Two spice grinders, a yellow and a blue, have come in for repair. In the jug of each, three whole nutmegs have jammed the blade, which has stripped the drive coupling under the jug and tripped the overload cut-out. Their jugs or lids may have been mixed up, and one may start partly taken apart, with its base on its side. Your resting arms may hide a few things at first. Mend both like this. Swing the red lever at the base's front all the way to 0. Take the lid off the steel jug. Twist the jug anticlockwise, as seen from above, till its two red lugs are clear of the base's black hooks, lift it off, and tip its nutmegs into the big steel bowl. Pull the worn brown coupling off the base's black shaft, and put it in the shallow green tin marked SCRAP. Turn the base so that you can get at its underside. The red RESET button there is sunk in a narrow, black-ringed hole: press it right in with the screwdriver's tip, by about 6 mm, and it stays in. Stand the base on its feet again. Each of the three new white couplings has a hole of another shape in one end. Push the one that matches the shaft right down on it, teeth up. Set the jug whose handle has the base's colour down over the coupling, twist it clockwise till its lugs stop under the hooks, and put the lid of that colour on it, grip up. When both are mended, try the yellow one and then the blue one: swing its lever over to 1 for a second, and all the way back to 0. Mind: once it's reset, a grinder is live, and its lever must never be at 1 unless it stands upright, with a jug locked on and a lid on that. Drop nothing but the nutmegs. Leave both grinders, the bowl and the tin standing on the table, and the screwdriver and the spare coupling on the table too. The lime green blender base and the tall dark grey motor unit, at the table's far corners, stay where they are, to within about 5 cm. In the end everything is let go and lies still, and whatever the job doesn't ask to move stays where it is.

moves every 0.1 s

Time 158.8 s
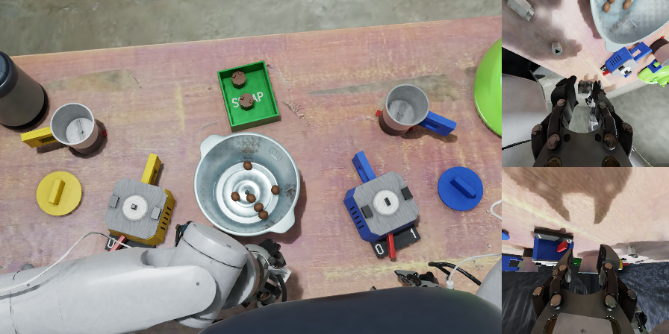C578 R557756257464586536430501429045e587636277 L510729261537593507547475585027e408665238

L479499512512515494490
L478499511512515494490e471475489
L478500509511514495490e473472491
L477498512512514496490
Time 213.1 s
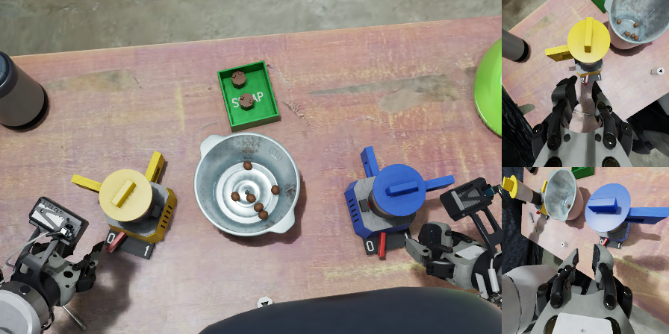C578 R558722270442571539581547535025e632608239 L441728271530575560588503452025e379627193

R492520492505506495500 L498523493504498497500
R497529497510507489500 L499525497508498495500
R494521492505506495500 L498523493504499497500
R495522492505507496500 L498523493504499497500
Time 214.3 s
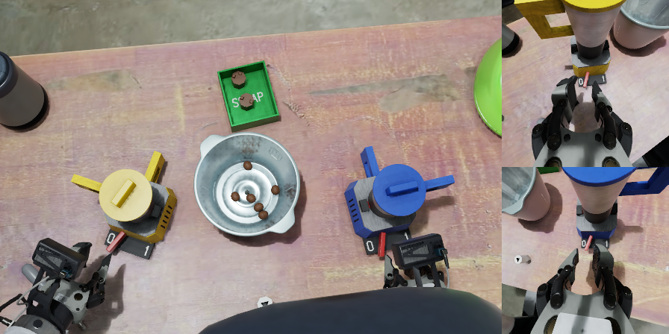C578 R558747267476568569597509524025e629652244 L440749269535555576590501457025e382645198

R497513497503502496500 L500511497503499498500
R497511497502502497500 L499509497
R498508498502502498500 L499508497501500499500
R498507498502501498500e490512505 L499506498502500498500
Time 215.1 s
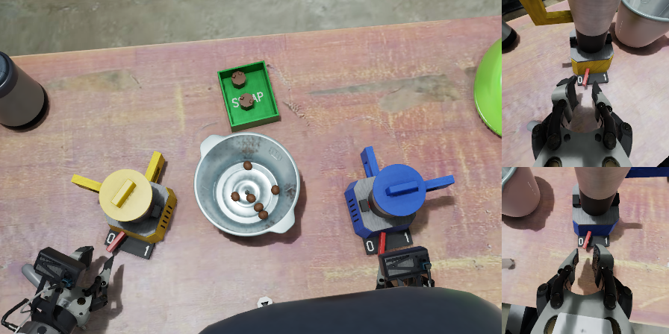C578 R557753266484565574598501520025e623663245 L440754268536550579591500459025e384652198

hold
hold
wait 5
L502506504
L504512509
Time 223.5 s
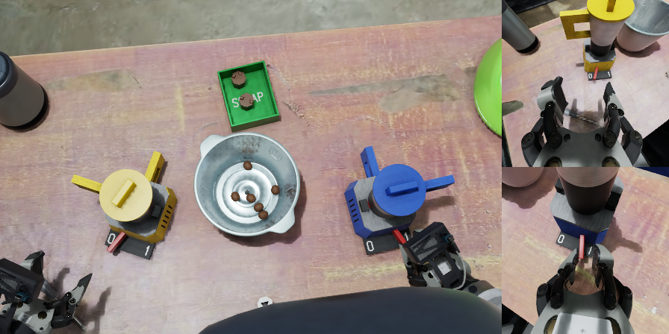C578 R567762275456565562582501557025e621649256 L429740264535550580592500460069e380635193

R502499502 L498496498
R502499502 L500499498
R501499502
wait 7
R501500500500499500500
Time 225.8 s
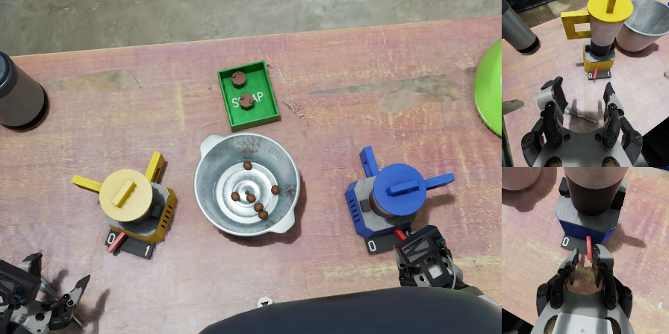C578 R565762274463565566587499549025e621653255 L429739263535550580592500460069e380634193

R481500492500508502500
R485500493499505502500
R486500495499507502500
R488499498500510501500
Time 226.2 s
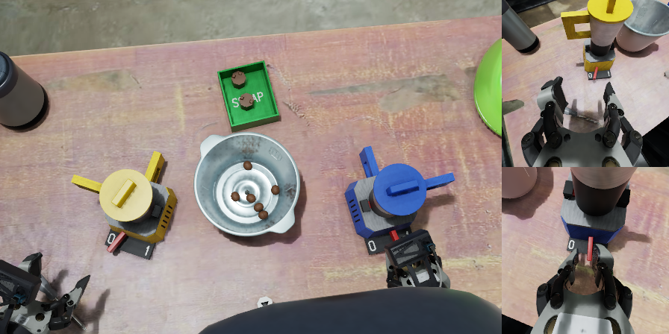C578 R561762273471565570592499539025e620657253 L429739263535550580592500460069e380634193

R484499497499510501500
R488500497499505501500
R488499498500505502500
R490499499500507501500
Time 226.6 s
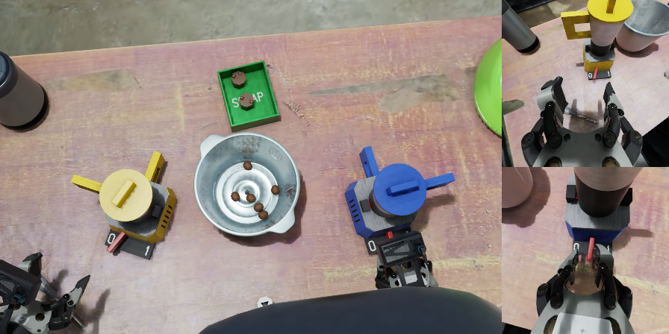C578 R558762272478565573596499529025e619662251 L429739263535550580592500460069e380634193

R488499499499508501500
R487499498499508502500
R489499498500505502500
R492500498
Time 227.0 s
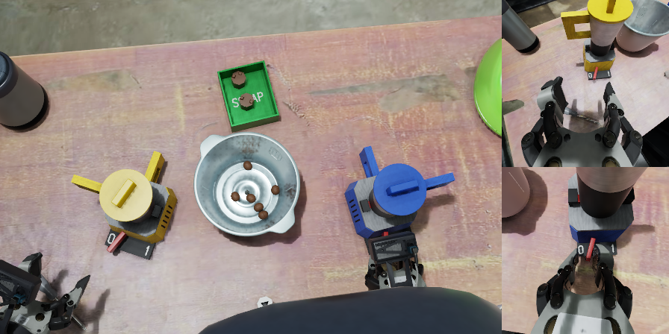C578 R556762272485565574598500520025e618666249 L429739263535550580592500460069e380634193

R496500498
R496499499
R496499499
R497499499
R497499499
R496500499
R497500499
R497499499
R497499499
R497499499
R497499499
R500490493
R504481487500498501500
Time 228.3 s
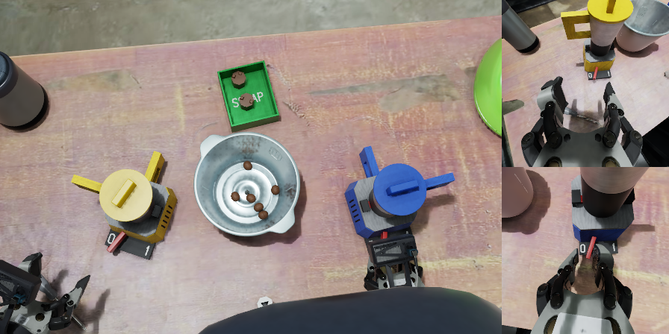C578 R555760271483565574598501521025e619665249 L429739263535550580592500460069e380634193

R510477484
R514476485
R519471488500500500523
R524467491500500500523
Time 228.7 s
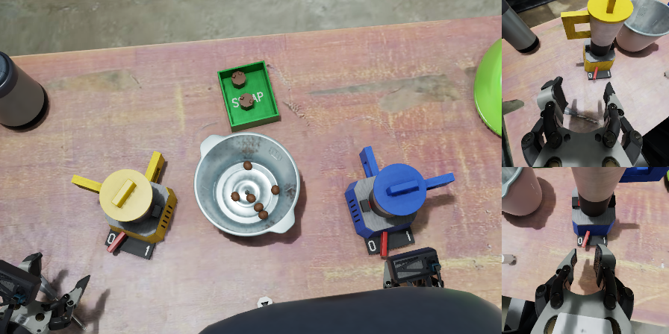C578 R561749265481565574597501523038e627657245 L429739263535550580592500460069e380634193

R530465493500501499538
R531463494500501499526
R521477497500501499515
R509491502
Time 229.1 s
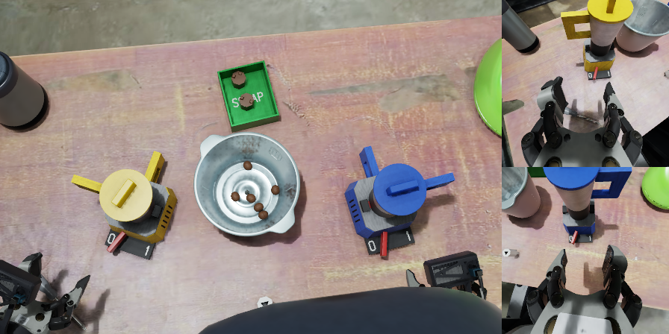C578 R570739263482565574597500523069e635644238 L429739263535550580592500460069e380634193

R501498502
hold
hold
hold
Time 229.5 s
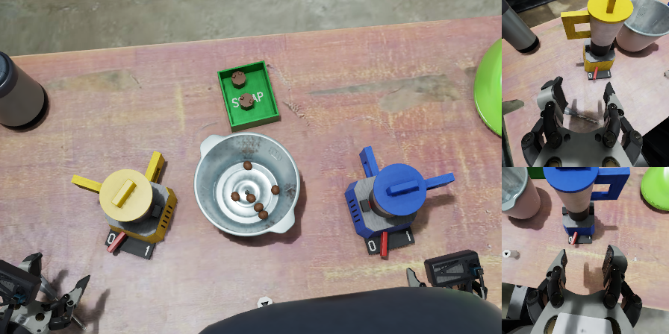C578 R570738263482565574597500523069e635644238 L429739263535550580592500460069e380634193

hold
hold
hold
hold
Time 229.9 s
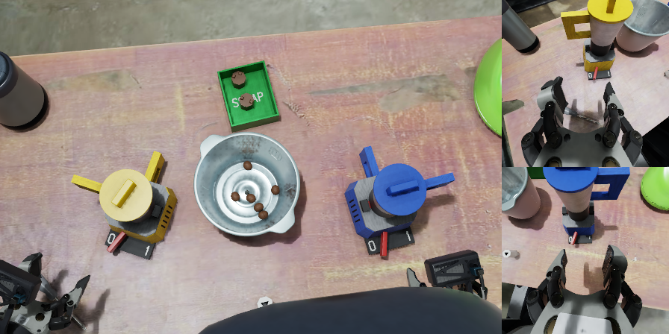C578 R570738263482565574597500523069e635644238 L429739263535550580592500460069e380634193

hold
hold
hold
hold
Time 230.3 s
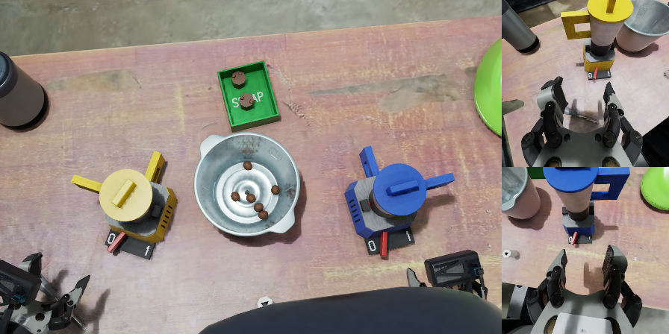C578 R570738263482565574597500523069e635644238 L429739263535550580592500460069e380634193

done
